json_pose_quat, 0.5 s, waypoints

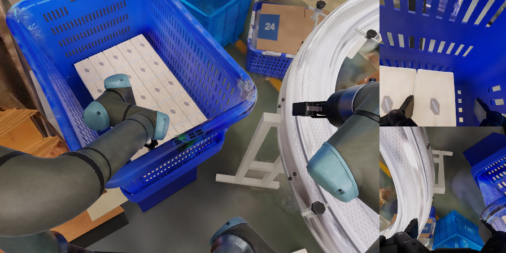R 374 -280 420, 49 1 -87, -2 100 1, 88. L 368 189 44, -50 -17 -85, -59 78 19, 87. Camera 13 4 987, 48 2 -88, 4 -100 0
{"right": {"position": [0.374, -0.280, 0.420], "rotation": [0.254, -0.008, 0.967, 0.005], "gripper": 0.088}, "left": {"position": [0.368, 0.189, 0.044], "rotation": [0.272, 0.331, -0.904, -0.006], "gripper": 0.087}}

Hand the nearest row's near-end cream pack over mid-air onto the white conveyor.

{"left": {"position": [0.367, 0.193, 0.043], "rotation": [0.271, 0.331, -0.904, -0.009], "gripper": 0.077}}
